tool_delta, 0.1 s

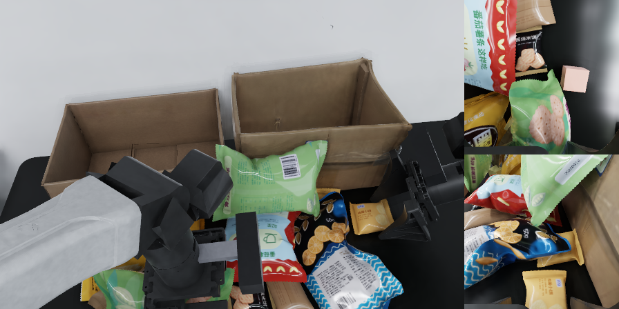R 240 591 392, -85 52 6, 5 -3 100, 74. L -113 530 229, 12 99 6, 3 5 -100, 63. Camera 623, -3 73 68, 100 4 0

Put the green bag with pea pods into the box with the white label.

R493501500504494500499 L500500500500500500495
